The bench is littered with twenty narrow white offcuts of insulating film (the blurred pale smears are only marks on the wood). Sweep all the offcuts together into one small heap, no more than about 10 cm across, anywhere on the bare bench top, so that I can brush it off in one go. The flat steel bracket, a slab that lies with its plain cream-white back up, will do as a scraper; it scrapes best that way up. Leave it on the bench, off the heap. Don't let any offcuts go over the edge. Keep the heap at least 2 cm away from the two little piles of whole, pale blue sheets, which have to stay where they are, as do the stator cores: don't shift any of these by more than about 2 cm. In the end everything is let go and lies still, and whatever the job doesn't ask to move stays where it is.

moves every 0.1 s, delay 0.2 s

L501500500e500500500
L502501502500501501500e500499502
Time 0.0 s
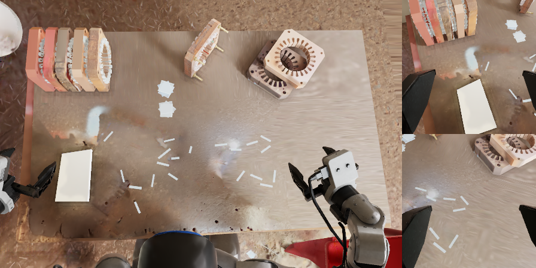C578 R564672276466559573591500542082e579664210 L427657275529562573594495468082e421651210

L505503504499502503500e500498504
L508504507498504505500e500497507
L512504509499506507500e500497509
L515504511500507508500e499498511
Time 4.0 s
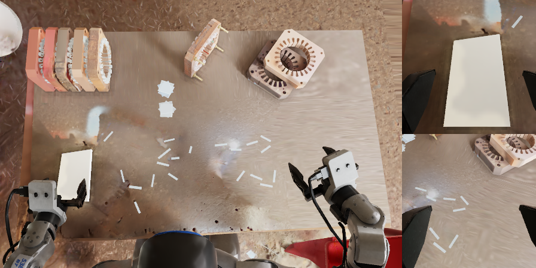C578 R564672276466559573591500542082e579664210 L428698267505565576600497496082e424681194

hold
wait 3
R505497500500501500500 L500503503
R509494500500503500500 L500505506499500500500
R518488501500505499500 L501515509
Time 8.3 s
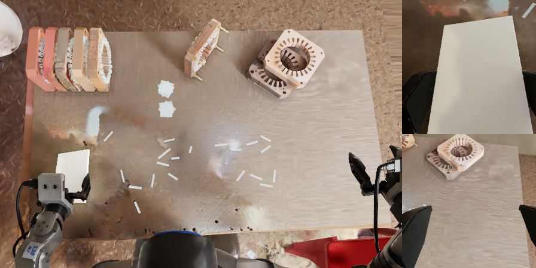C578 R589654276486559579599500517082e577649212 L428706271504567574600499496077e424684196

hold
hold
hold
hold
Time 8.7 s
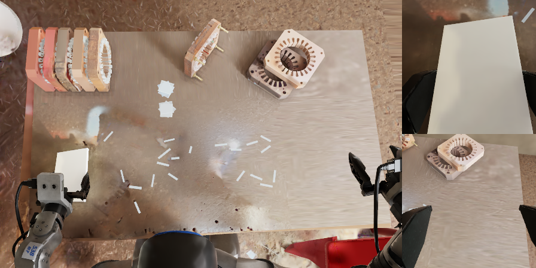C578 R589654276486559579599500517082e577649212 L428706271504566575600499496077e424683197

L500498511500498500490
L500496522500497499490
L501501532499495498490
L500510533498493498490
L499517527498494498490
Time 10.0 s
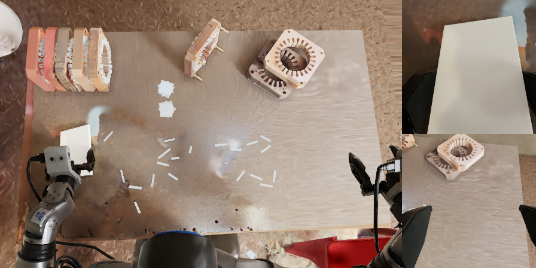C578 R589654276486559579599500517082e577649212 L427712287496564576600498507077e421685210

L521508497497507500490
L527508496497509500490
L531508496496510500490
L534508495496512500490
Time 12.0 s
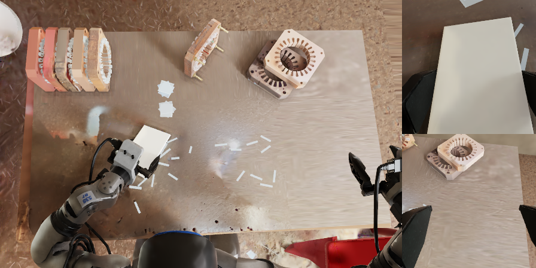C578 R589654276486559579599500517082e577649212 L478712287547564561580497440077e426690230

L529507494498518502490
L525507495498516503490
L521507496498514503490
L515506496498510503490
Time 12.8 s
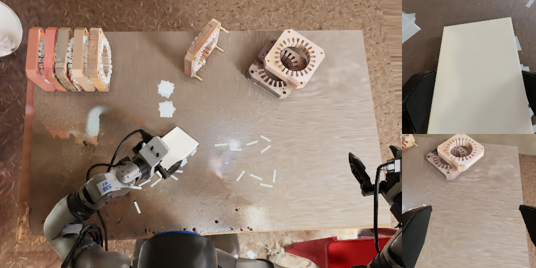C578 R589654276486559579599500517082e577649212 L491712286561564546562497422077e430690239

L492492498499500502490
L483483501500496501490
L479474503501493500490
L487478501501495499490
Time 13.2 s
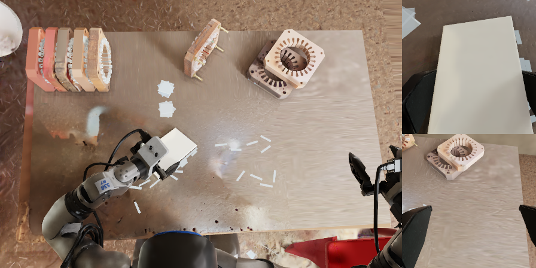C578 R589654276486559579599500517082e577649212 L487711286558567546564497423077e429688239

L496487500
L503493500
L502496501
L502496501
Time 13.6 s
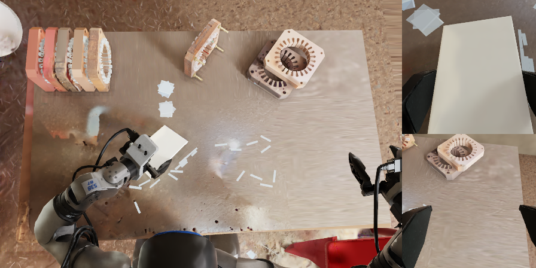C578 R589654276486559579599500517082e577649212 L483706286556567548568496426077e427686238

L502496501
L502496501
L501497501
hold
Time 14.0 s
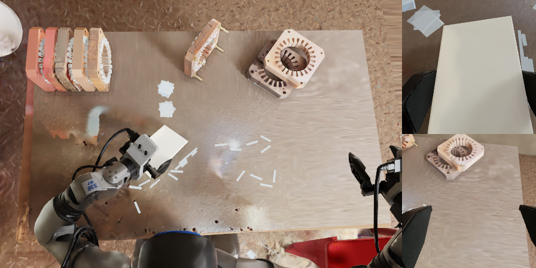C578 R589654276486559579599500517082e577649212 L483706286556567549567497426077e427686239

hold
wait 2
L511499505500502499490
L521497510500504499490
L530500514500506500490
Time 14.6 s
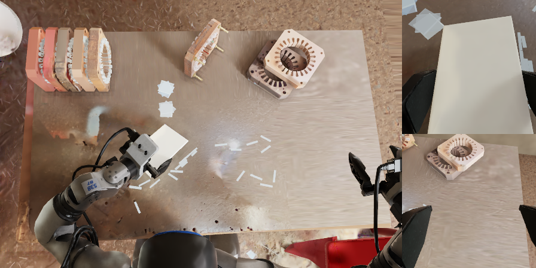C578 R589654276486559579599500517082e577649212 L485705287557566549567497425077e429686241

L530506516499506502490
L524507513498504502490
L525507514498504503490
L528506516499505503490
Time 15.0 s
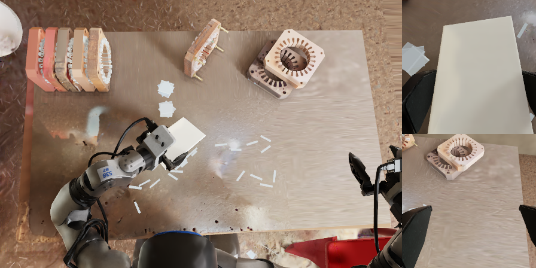C578 R589654276486559579599500517082e577649212 L497703292563564544560496420077e437686249

L530504516500506502490
L529505517500505502490
L532504518500506501490
L531502517500506501490
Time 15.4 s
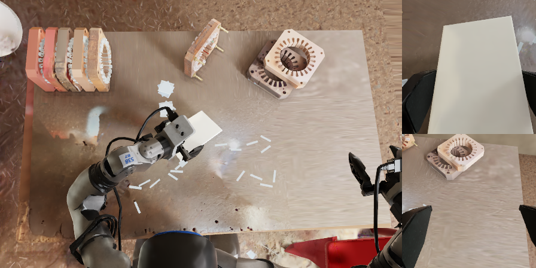C578 R589654276486559579599500517082e577649212 L509704297566566537553496415077e447683257

L530503519501505501490
L532503519501506501490
L530501519502505501490
L528505519502505501490
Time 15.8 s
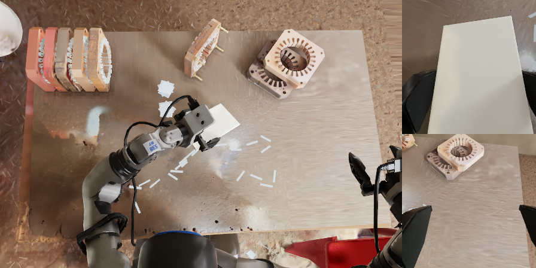C578 R589654276486559579599500517082e577649212 L520704302568566532546495412077e455680261

L527509519501505502490
L523513516502504501490
L516514514502503502490
L506514510502501502490
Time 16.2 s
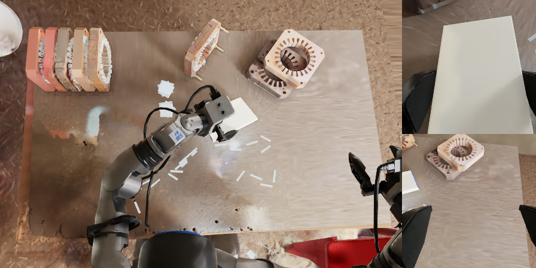C578 R589654276486559579599500517082e577649212 L532707307571566527540494409077e467676263

L503511506503499502490
L501510503503499501490
L501512501
L503508499502502501490
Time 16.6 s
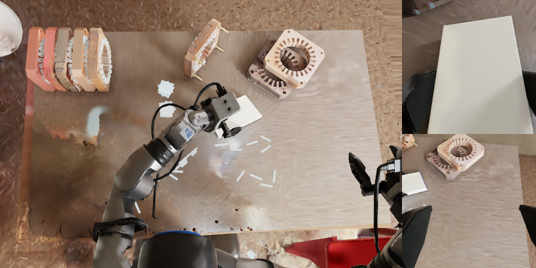C578 R589654276486559579599500517082e577649212 L533712309570566528541495409077e471676263

L503506496501503502490
L506506489500506502490
L509506485500508502490
L513506479500510502490
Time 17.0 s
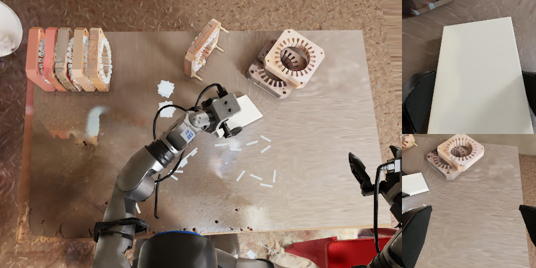C578 R589654276486559579599500517082e577649212 L534712309571564529540497408077e472677262

L516506475500512502490
L516506472499514502490
L515506472499514503490
L513506472500515503490
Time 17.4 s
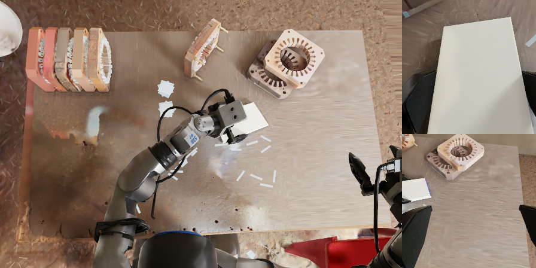C578 R589654276486559579599500517082e577649212 L539712303574564520528497404077e472678262

L513506470500515503490
L511507470500516503490
L510506470500516503490
L508506470500516503490
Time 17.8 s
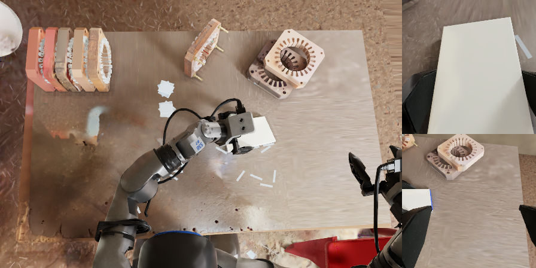C578 R589654276486559579599500517082e577649212 L544712293577564506510497401077e474678262

L506507469500516503490
L505507468500517503490
L503507467500517502490
L501507469500517502490
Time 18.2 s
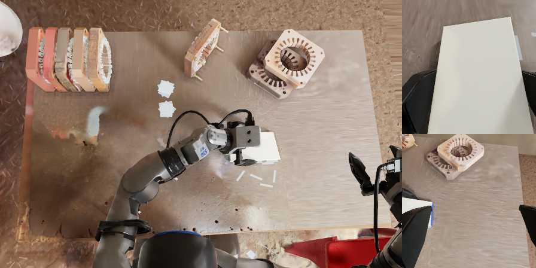C578 R589654276486559579599500517082e577649212 L547712283576564492492497400077e474678261

L499507468500517502490
L497507474500514503490
L495507477500512503490
L495507483500508503490
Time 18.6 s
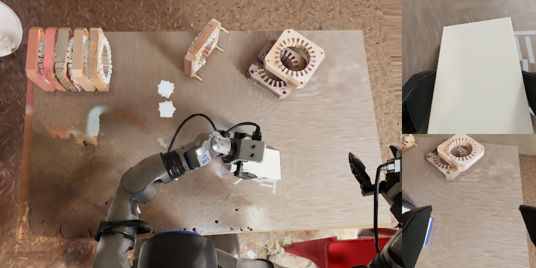C578 R589654276486559579599500517082e577649212 L548712275574564479475498403077e474679261

L495507487500506502490
L496503492499504502490
L497500495499502502490
L497496501
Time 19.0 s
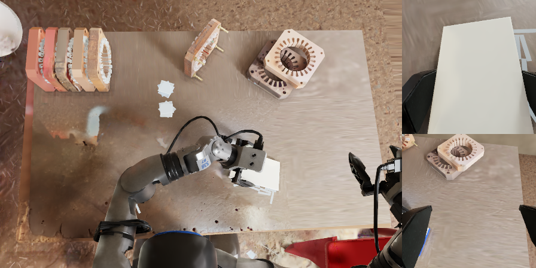C578 R589654276486559579599500517082e577649212 L547712270572564474467498405077e473679262

L497491507500499502490
L499483517500494501490
L501475524500491500490
L501481517500493500490
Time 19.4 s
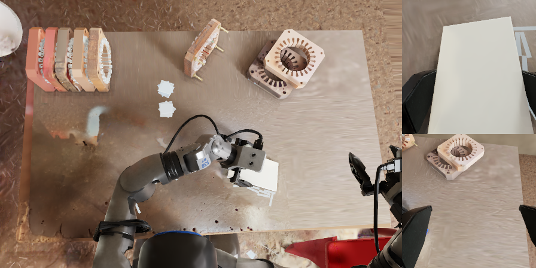C578 R589654276486559579599500517082e577649212 L546710272570566475469497405077e473677262

L501491507499497500490
L501498499
L501498500
L501498500
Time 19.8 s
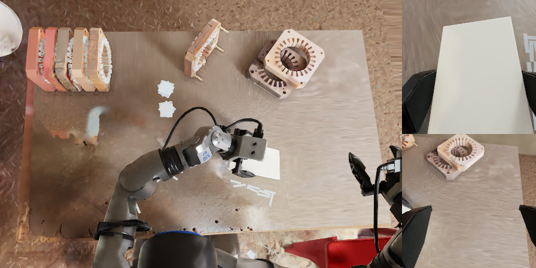C578 R589654276486559579599500517082e577649212 L546706277572567479475497403077e474674263

L502497499
L502497499
L501498499
hold
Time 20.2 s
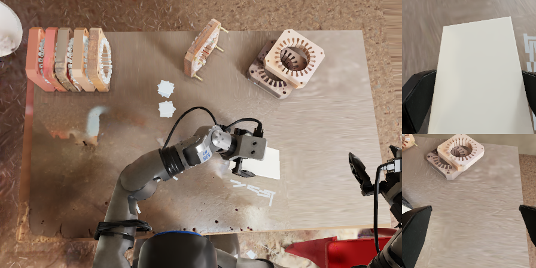C578 R589654276486559579599500517082e577649212 L546705277572566479474497403077e474674263

hold
L508499492500501499490
L516497484499502498490
L523498476499503499490
L527500473500504500490
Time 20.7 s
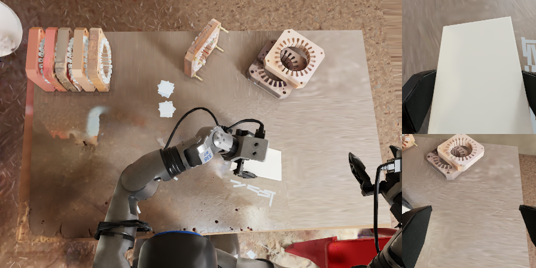C578 R589654276486559579599500517082e577649212 L550704273572565477472497404077e477674262

L522501479
L522502481500501500490
L523503480500501501490
L524502478
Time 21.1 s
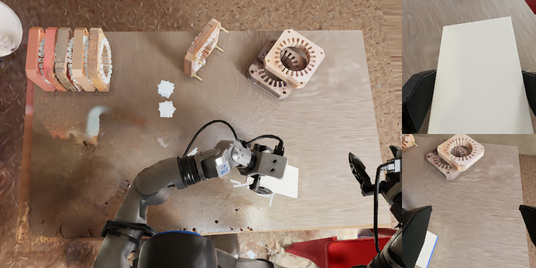C578 R589654276486559579599500517082e577649212 L558704265572565474469497405077e484674259

L524503478
L524504477500499501490
L522504478
L520508479
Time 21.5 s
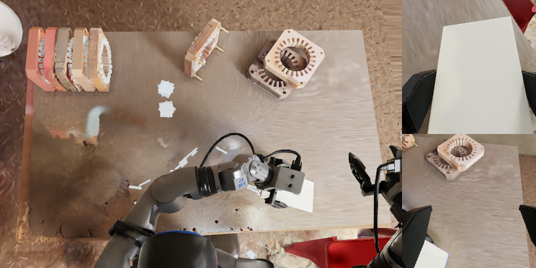C578 R589654276486559579599500517082e577649212 L569704253571564471465496406077e492673253

L519512478
L515515482
L510516486501498500490
L505518495501497500490
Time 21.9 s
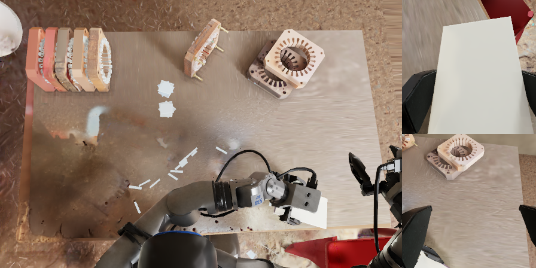C578 R589654276486559579599500517082e577649212 L575706245571564471465495406077e498673248

L503519499501497501490
L501518500
L500518499
L496514501
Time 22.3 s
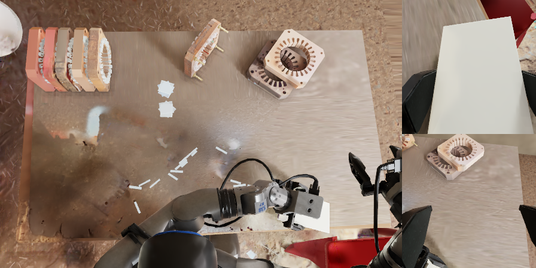C578 R589654276486559579599500517082e577649212 L577711244572564473469495405077e500676246

L494509502502502501490
L488508504502503502490
L485508508501503502490
L480507509501505502490
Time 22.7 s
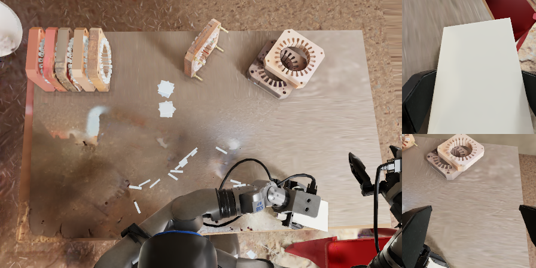C578 R589654276486559579599500517082e577649212 L576712246573563473468496405077e497677247

L476507510501505502490
L473507509501506502490
L473507507500506502490
L474507506500506502490
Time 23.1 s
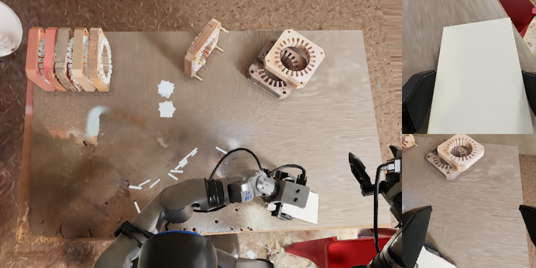C578 R589654276486559579599500517082e577649212 L568712252572563470464497407077e491679253

L474507506500505502490
L473507506500505502490
L473507506500505502490
L473507506500504502490
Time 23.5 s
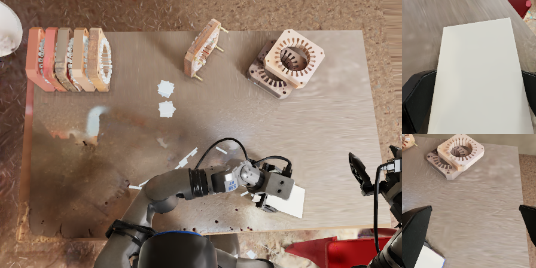C578 R589654276486559579599500517082e577649212 L560712255570563467460497409077e484680257

L473506506500504502490
L472506506500504502490
L472506506500504502490
L472506505500503501490
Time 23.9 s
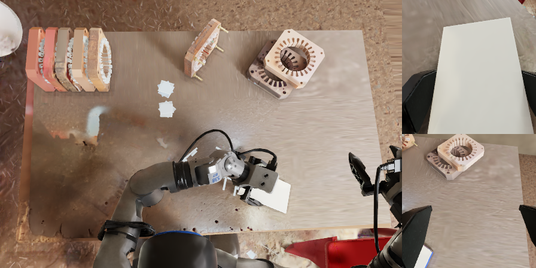C578 R589654276486559579599500517082e577649212 L550712259568564465456497410077e475680260

L472506504500503501490
L472506504500503501490
L472506504500503502490
L472506504
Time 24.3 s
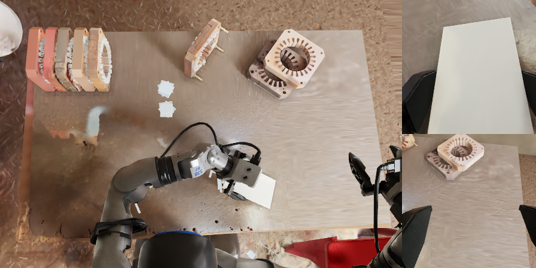C578 R589654276486559579599500517082e577649212 L541712262567564463453498412077e467681262

L472506504
L472506503499502501490
L471506503
L471506503
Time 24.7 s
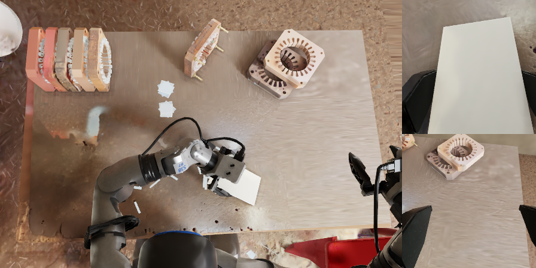C578 R589654276486559579599500517082e577649212 L531712264566564461451498413077e459680261

L471506503
L475506501500501502490
L479506500
L484506500
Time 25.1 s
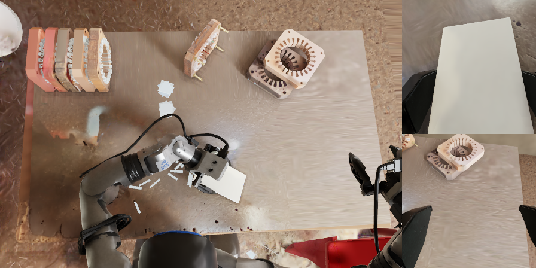C578 R589654276486559579599500517082e577649212 L521712265566564460450498414077e451680260

L487506500
L492503500
L495499499
L500495498
